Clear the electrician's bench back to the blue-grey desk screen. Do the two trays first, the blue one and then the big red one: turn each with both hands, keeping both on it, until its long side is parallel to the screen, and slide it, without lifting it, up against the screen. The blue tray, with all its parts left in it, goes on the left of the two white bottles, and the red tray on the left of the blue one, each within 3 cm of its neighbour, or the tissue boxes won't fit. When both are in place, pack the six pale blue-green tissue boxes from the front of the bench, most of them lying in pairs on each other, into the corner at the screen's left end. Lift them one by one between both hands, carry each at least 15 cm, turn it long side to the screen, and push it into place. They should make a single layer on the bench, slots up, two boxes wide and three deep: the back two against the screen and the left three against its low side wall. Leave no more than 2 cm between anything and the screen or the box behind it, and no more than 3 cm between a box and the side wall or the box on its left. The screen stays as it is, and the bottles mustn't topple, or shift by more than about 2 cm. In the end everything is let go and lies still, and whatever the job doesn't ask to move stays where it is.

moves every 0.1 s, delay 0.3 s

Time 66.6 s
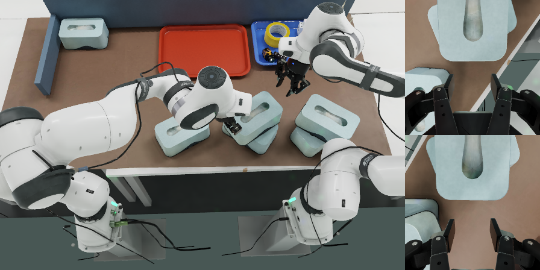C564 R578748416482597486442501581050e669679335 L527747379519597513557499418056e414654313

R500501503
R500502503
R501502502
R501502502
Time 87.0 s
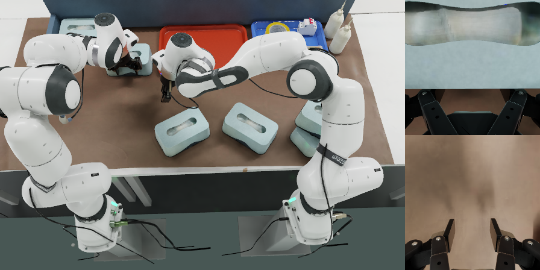C564 R462786435471596498496501600050e583685389 L422787466501600509600499501080e402662360

L494503556
L494503556501498502500
L494503554
L493503543
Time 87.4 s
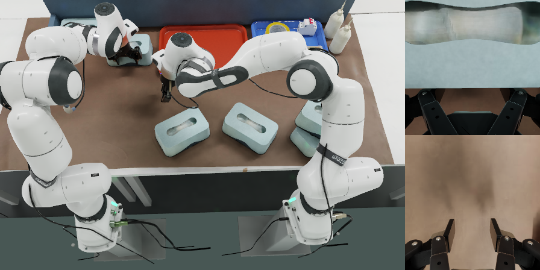C564 R462786435471596498496501600050e583685389 L421787481501599512600499501080e400668370

L493502538501498502500
L493501534
L492500531
L492499528
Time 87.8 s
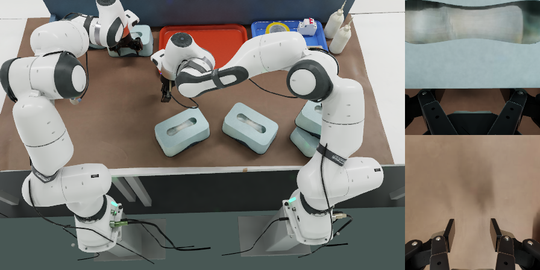C564 R462786435471596498496501600050e583685389 L421787492502599513600498502080e399674377

L492500523
L492500520501499502500
L492500518
L492500517
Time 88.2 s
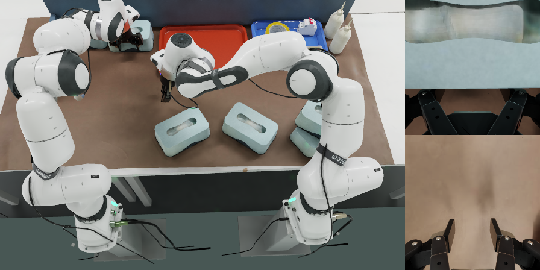C564 R462786434471596498496501600050e583685389 L421788499502599513600498502080e399678382

L492500517
L492500518
L491500517
L491500514
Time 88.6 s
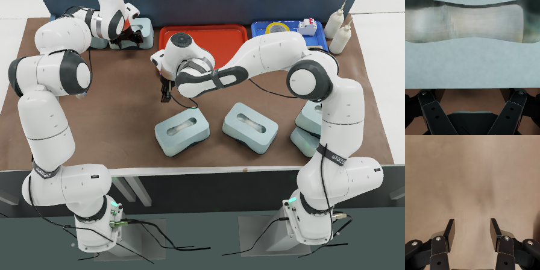C564 R462786434471596498496501600050e583685389 L421788502502599514600498502080e399680384

L491499513
L491499513502499502500
L491499513502499502500
L491499513502499502500
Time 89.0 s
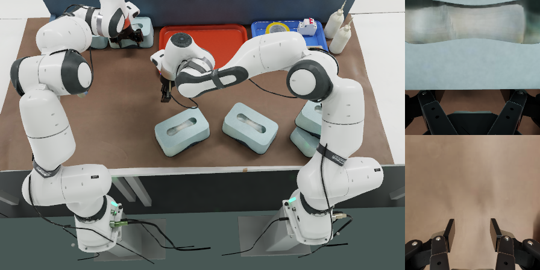C564 R462786434471596498496501600050e583685389 L421788504502599513600498503080e399681385

L492499513502499502500
L492499513502499502500
L492499513502499502500
R505495498500501499500 L498497508502503502500
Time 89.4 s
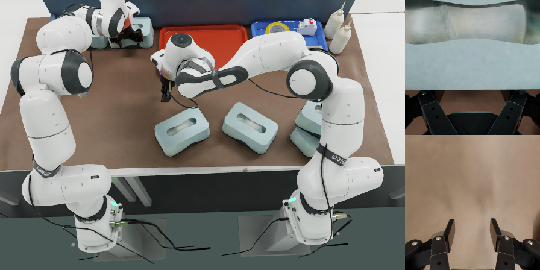C564 R462786434471596498496501600050e583685389 L421788504501599513600498503080e399682385

R510489495500502498500 L504494502502507502500
R518480491500504497500 L514491494502513501494
R526471487500505496500 L524488485501519501494
R534464483501506495500 L531484477501523500491
R540463480501506494500 L533481470501524501500
R544464478501506494500 L530481463500524501493
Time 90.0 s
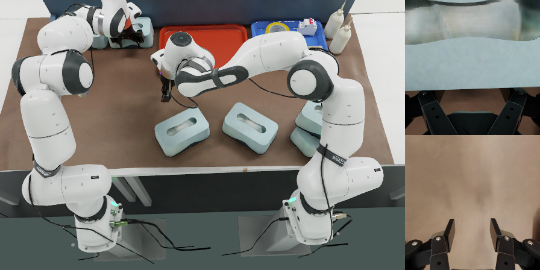C564 R463784434472596498499501600050e584683388 L423788503501599512600499497077e400681385

R546467478501506493500 L526482458500524502500
R547474477501507493500 L524483456499524502492
R549480477501507493500 L524483455499523501500
R551489476501507493500 L523484455499523501492
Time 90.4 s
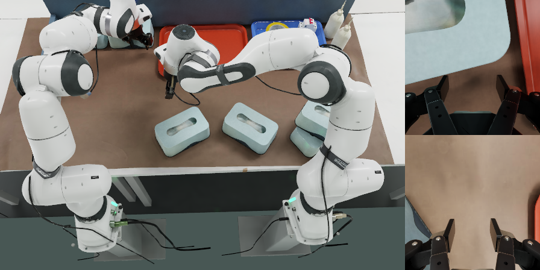C564 R470773431476597499505502600050e588675381 L435784499504599512597499474069e401679382

R554495475502507493500 L524484455499523501500
R556500475502507493500 L524485454498523501493
R557503475502507493500 L524485454498523501500
R558504477503506493495 L524485453498523501493
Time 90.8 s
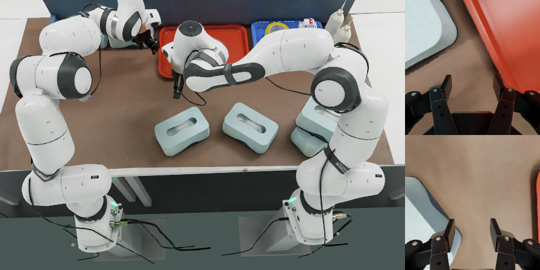C564 R480766426480598499511503599050e593666372 L445781490506599511588500452061e403674378

R558504479504505493495 L523485453497523501500
R558505482505505492495 L523484453497522501492
R560506485507505491500 L522484453497522502500
R561507486508505490500 L522485454498522502493
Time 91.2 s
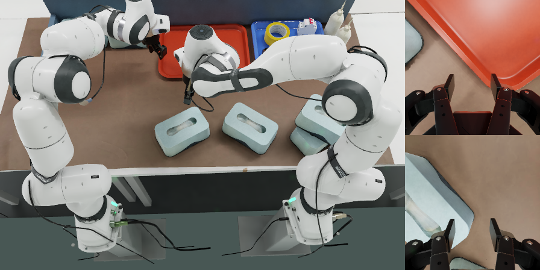C564 R491765418484599496519507598047e595659359 L456777481507599509574501433054e405670373

R563506487508505489500e472497407 L522485454498523502500
R563503488507506489500e480502416 L522486454498523502500
R560500487506506491500 L522486454498523502500
R557500485504505492500 L522486454498523503500
